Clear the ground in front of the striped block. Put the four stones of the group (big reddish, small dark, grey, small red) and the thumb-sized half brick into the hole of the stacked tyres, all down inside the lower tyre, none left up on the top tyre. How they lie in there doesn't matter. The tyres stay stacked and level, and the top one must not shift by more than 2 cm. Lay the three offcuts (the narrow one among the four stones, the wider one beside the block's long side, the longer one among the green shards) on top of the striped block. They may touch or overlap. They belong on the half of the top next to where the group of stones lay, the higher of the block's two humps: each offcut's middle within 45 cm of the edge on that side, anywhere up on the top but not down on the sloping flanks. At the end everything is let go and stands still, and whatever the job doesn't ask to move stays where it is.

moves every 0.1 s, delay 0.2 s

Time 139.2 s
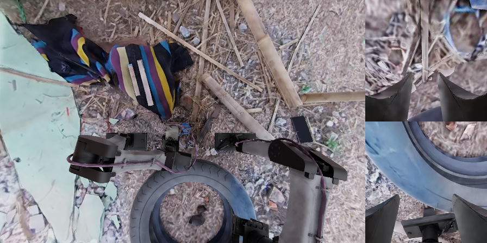C587 R553642157493594466403502525073 L480695226502595532600500491034

hold
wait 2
L499512501
L499521501499501500500
L496520502
L496517502
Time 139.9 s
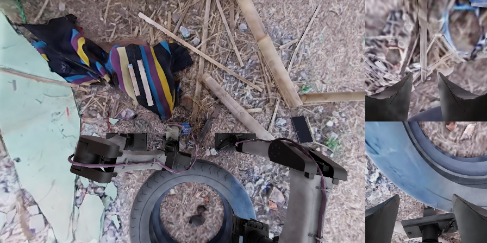C587 R553642157493594466403502525073 L480698226504595530600499491034

L499515502
L499515502
L497513503
L498510503
L499509503
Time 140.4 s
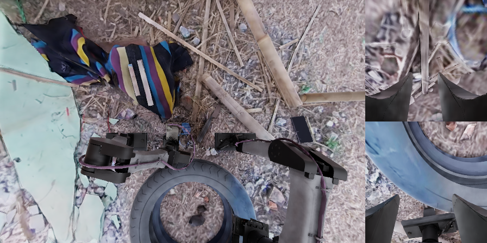C587 R553642157493594466403502525073 L480705225503595530600500491034

L499509503
L499509503
L498509503
L499505502
L499502502
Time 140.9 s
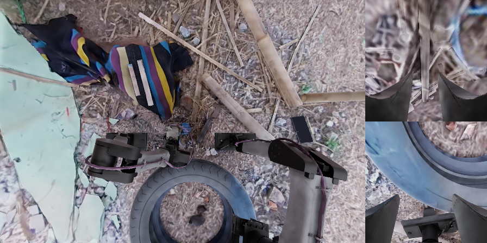C587 R553642157493594466403502525073 L480709226503595530600500491034

L500501503
L500501503
L500501503
L500501502
L500501502
L500501502
L500500503
L500500503
L500501502
L500501502
L500500503
L500500503
L500501502500501500465
L500501502500501500465
L499500503500501501485
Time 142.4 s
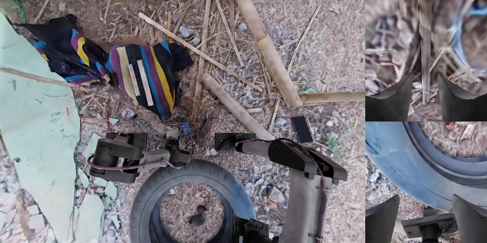C587 R553642157493594466403502525073 L479710226503595530600500491015

L499500502500501501489
L499500501500501501489
L499500501500501501489
L501488503500501499490
L504476504500501497490
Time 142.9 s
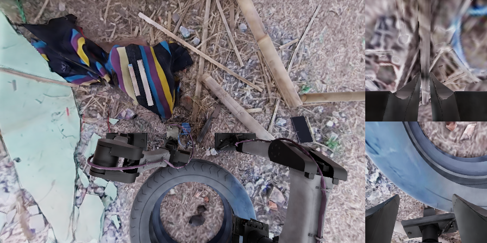C587 R553642157493594466403502525073 L480710226503595530600500490012

L504464505499500497490
L506456505499499496490
L510467503499499496490
L517478500499499494490
L516487499499499494490
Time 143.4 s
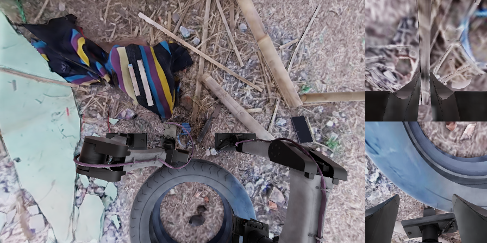C587 R553642157493594466403502525073 L476701228500595530599504489012

L513489499499499495490
L513489499499499495490
L513489500499499495490
L511491500500499496490
L507494500
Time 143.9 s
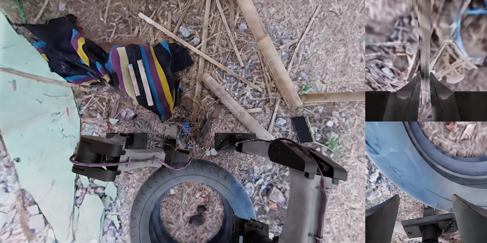C587 R553642157493594466403502525073 L478699227502595530599501489012

L503497500
hold
hold
hold
hold
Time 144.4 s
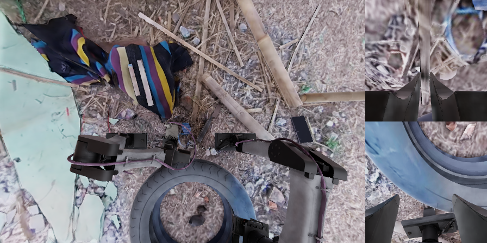C587 R553642157493594466403502525073 L480697227504596529599499489012

hold
L497486503502501500490
L494472505504501500490
L497461505505502499490
L501458504506502497490
L501460503506501498490
L500460503506501498490
L500462509505499497490
